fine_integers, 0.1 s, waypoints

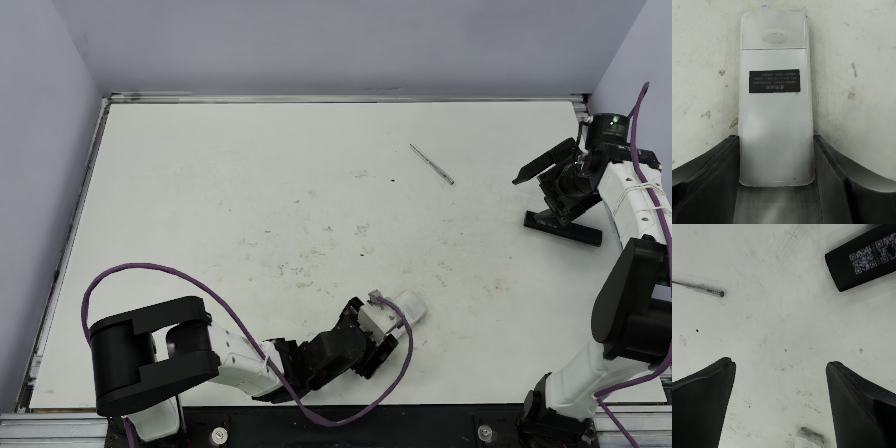R 398 -344 123, 49 7 -87, -72 -53 -45, 67. L 167 -47 23, 58 -66 -48, -77 -64 -3, 54. Camera -153 26 947, 51 0 -86, -1 -100 0
39774,-34403,12304,-24400,13210,-5852,6672,16720,-4713,2316,21635,-10324,13072,5360

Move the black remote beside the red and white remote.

38585,-36095,11306,-23944,16140,-4681,6632,15989,-3035,-26,22463,-11109,12196,2041
